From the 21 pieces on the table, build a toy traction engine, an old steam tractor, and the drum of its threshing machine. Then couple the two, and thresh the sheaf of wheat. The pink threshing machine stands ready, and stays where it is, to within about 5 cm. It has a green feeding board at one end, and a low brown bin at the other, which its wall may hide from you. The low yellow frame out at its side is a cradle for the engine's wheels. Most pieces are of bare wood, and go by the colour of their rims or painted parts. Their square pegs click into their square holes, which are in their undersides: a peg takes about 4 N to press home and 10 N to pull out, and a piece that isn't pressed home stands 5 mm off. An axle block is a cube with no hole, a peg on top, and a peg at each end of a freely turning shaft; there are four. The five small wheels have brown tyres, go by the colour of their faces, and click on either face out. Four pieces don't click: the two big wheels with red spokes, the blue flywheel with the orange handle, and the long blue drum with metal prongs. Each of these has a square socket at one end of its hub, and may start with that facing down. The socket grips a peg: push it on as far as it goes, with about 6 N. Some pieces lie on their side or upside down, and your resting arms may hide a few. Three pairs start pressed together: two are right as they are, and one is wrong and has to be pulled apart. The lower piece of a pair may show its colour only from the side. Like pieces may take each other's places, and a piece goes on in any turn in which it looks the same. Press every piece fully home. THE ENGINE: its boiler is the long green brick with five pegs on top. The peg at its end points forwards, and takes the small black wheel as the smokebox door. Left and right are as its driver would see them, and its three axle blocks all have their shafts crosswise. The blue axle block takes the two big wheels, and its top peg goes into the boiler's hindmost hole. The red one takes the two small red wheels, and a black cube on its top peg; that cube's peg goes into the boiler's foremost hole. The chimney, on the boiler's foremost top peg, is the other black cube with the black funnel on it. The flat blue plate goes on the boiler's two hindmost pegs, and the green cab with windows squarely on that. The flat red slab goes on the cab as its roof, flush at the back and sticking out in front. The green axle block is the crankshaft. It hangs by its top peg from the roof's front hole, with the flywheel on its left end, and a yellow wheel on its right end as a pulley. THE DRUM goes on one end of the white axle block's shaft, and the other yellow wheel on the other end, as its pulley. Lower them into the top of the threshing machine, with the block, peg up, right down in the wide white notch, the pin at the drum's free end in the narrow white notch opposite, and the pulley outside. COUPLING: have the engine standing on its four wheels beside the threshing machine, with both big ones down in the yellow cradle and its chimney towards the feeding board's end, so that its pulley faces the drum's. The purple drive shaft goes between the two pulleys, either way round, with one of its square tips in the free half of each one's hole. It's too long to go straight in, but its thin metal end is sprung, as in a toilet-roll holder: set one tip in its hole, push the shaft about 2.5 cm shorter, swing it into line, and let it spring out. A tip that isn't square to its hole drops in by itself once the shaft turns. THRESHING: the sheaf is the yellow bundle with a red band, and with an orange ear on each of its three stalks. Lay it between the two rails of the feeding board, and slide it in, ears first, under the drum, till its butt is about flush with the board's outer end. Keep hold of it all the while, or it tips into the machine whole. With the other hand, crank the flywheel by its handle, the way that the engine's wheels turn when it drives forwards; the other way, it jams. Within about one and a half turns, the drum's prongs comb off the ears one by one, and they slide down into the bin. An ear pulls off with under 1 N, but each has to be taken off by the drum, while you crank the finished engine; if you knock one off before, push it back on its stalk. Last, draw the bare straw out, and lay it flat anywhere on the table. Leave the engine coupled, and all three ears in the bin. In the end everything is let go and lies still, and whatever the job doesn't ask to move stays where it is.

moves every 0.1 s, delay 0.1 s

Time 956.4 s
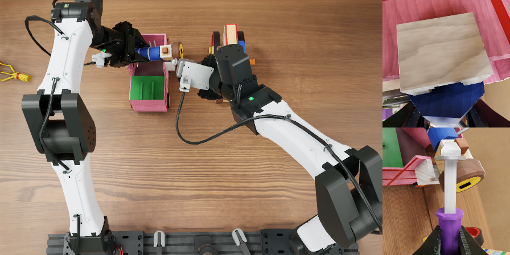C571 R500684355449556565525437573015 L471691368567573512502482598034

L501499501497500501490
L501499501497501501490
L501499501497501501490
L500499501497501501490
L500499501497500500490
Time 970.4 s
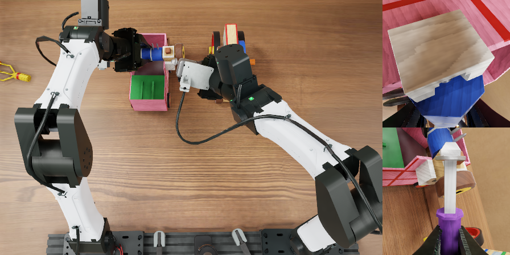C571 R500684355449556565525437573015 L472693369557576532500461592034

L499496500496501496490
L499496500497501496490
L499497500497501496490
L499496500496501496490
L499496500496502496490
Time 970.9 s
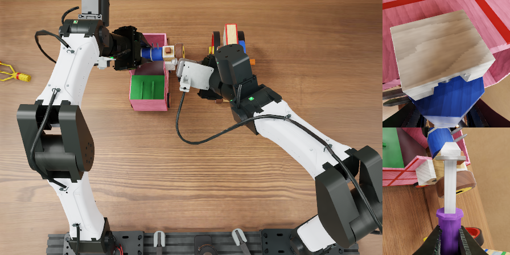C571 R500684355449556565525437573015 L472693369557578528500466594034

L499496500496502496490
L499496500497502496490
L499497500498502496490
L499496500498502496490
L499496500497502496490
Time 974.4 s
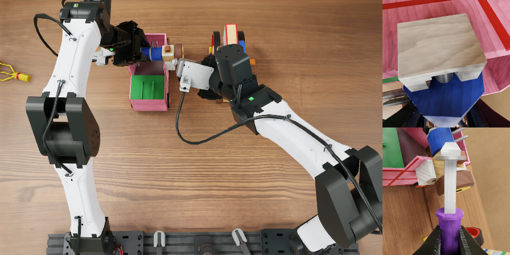C571 R500684355449556565525437573015 L471693369554583517502479598034

L500506500500500506490
L500505500500500505490
L500504500500500505490
L500504500500500504490
L500502500
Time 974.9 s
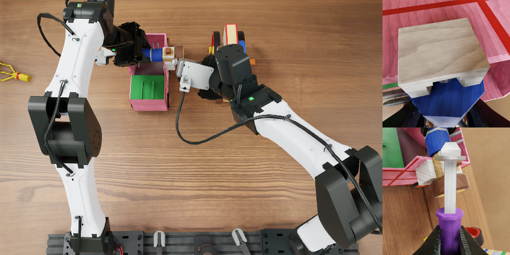C571 R500684355449556565525437573015 L471695369550585516503479598034

hold
hold
R500500500498503498490
R501500501497506496490
R503497503496508495490
R501489507498510496490
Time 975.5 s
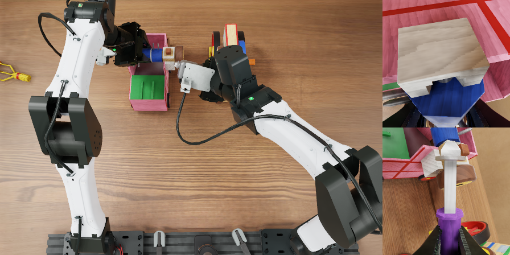C571 R502686354453561564525439575015 L471695369549585516503479598034

R499487508499510496490
R499490507499511496490
R500493507498511495490
R500496508498511494490
R499498508498511494490
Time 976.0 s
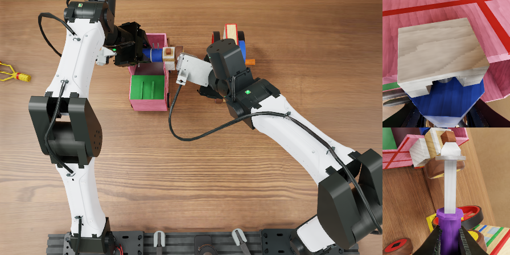C571 R504683355465566567530440575015 L471695369549586516503479598034

R500501508497511494490
R500502507497511494490
R500502508497512494490
R499504507497512494490
R498505507497512494490
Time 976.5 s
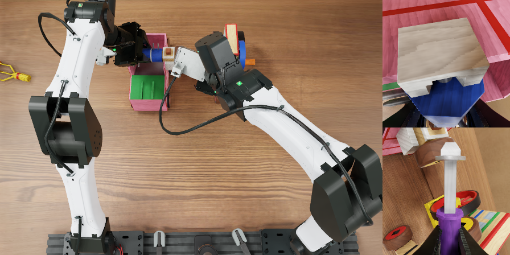C571 R506682356479572566535442574015 L471695369549586516503479598034

R499506507497511494490
R499506507497511494490
R499505507498511494490
R498505506498511494490
R497505506498511494490
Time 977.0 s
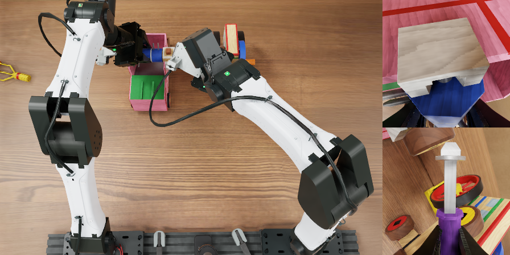C571 R508684357494577564540444572015 L471695369549586516503479598034

R498506506498510494490
R498506506499510494490
R498506505498510494490
R496507505500507496490
R495508506501504497490
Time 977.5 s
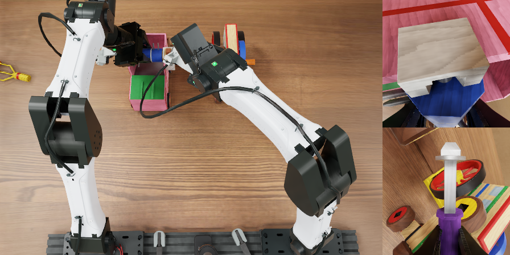C571 R509685358507580560544444570015 L471695369549586516503479598034

R496510504501502498490
R495511504
R495514504
R497517502499501497490
R498521502498501496490
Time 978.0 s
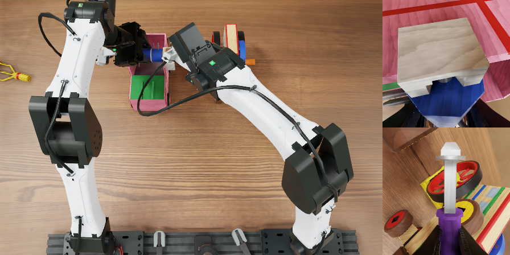C571 R509685359507579561547443568015 L471695369549586516503479598034

R499523501498501496490
R499524501498501496490
R500524500498500495490
R501522500498501495490
R501520499497500495490
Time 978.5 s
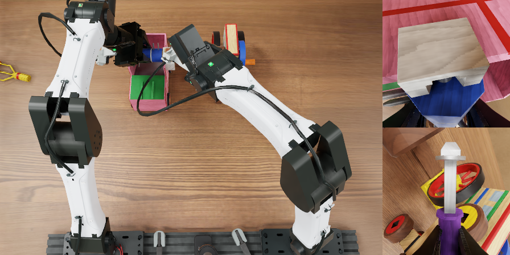C571 R508687360507578562547443567015 L471695369549586516503479598034

R501518499497500496490
R500517499498500496490
R500517499498500496490
R501517499497500496490
R501515499498500496490
R500509499499500497490
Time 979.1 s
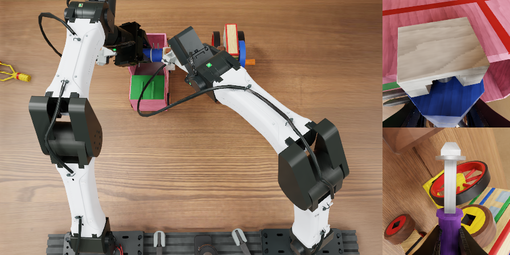C571 R509690360508579560546443568015 L471695369549586516503479598034

R500503499
R498500499
R498499499
R498499499
hold
